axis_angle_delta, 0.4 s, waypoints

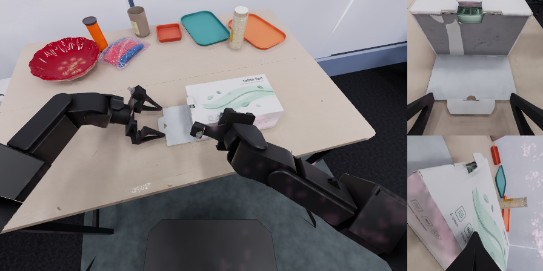R 505 -28 95, 88 22 -42, 46 -25 85, 0. L 527 162 36, 16 -81 -56, -98 -20 1, 98. Base. Camera 216 24 491, 50 1 -87, 0 -100 -1

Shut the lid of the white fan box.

right position: 0.0 -0.2 -0.8; rotation: -0.65 0.76 -0.07 1.3
left position: -0.2 1.0 0.2; rotation: -0.79 -0.61 0.05 0.2; gripper: 10.0
base: 0.0 0.0 0.0
